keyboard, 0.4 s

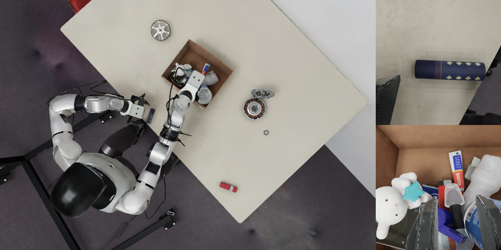R 30 1058 225, 35 61 70, 86 8 -50, 31. L -182 1129 98, 60 77 -22, -32 -1 -95, 80. Camera 1186, 0 100 5, 100 0 0

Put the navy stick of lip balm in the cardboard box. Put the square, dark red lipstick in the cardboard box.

R> d24 r23 s25 i1 e11 l1 L> d2 f4 x1
